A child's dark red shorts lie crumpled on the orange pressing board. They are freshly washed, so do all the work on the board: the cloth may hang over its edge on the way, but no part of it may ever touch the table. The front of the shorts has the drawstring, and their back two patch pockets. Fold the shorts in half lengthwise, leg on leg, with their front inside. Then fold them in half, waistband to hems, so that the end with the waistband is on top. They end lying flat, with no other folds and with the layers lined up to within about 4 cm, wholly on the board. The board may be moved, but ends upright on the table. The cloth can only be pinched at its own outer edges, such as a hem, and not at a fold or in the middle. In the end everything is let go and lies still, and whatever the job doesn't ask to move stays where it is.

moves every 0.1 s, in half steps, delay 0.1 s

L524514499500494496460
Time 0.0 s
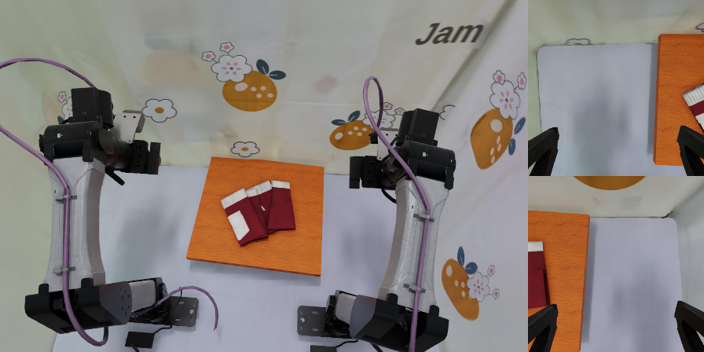C559 R570659345503588547600499495090 L432657355504588547600499493090

L548528497500490492460
L580546493499480486460
L594546495503470482475
L602550498505462480485
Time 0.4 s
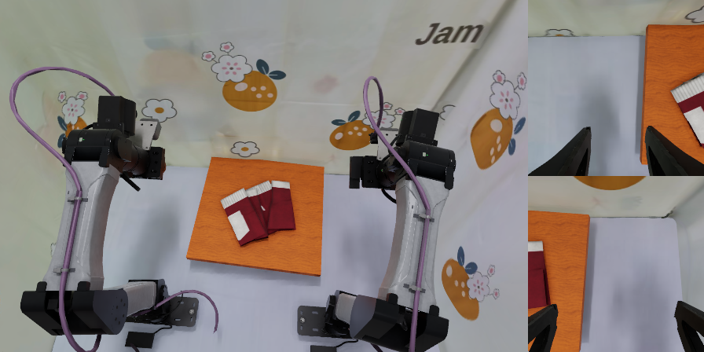C559 R570659345503588547600499495090 L443664353507590543600495493034

L604552504505454476500
L609556508505448474500
L613558510507444474500
L615560511507444474500
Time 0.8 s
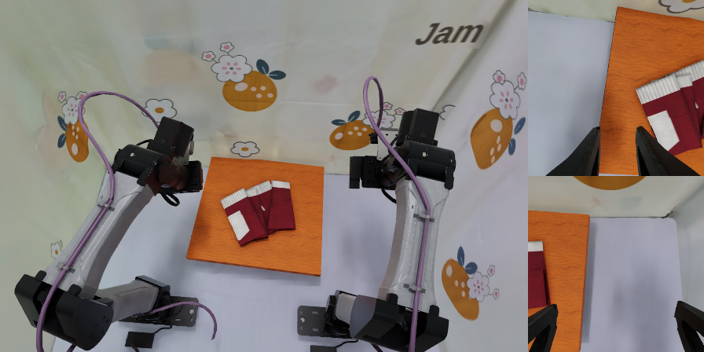C559 R570659345503588547600499495090 L462676350511591541599486505026

L613562516504444472500
L597554518504446472500
L585548519507448474500
L571554520507458480500
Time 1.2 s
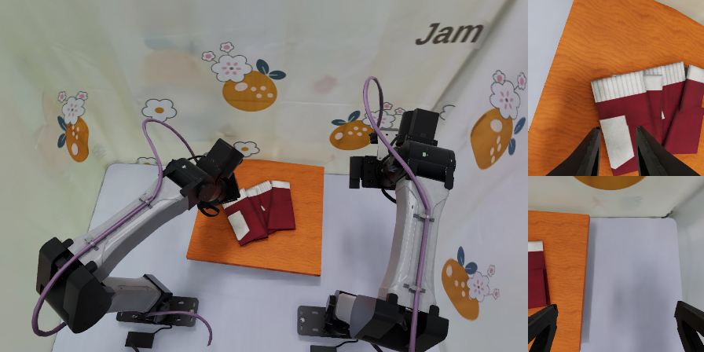C559 R570659345503588547600499495090 L481687349512590541594476524026

L563566520507470486500
L537548520508478492500
L517522519508484496500
L505496518508488496500
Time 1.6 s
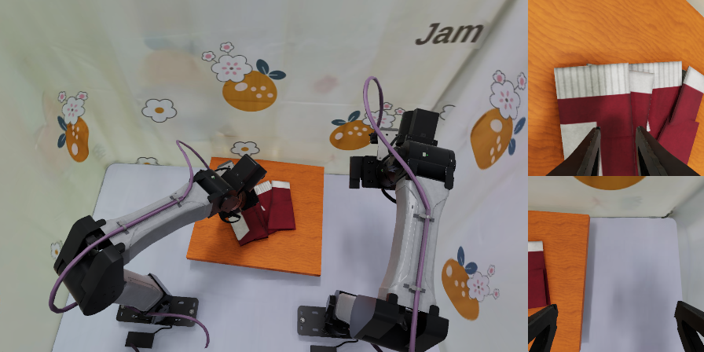C559 R570659345503588547600499495090 L490697349512590542589472535026

L501492514508492498500
L496496508504496502500
L496496506504496502500
L496498504
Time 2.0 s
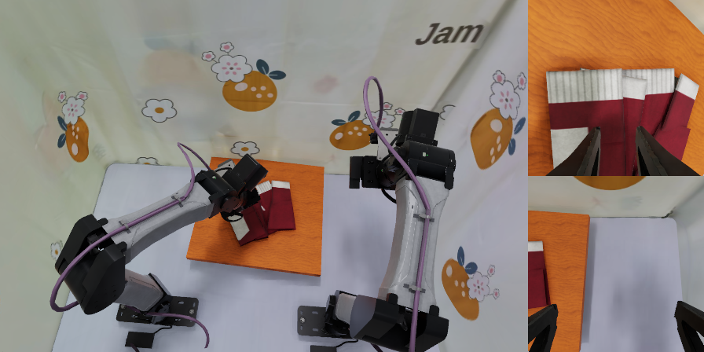C559 R570659345503588547600499495090 L491697351513588545587468537026

L496498504
hold
hold
hold
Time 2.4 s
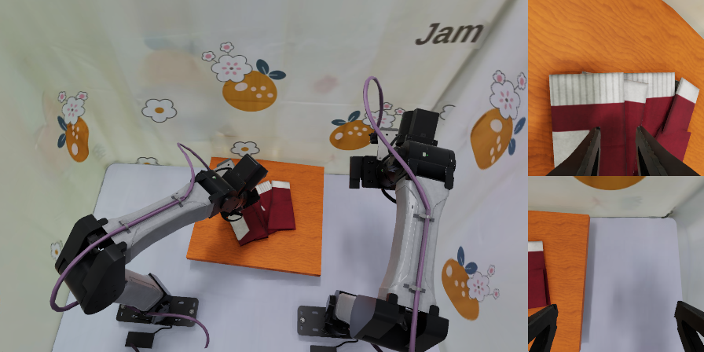C559 R570659345503588547600499495090 L491697351512588546587468538026

hold
L508514504
L514526505
L516534507
L514536503
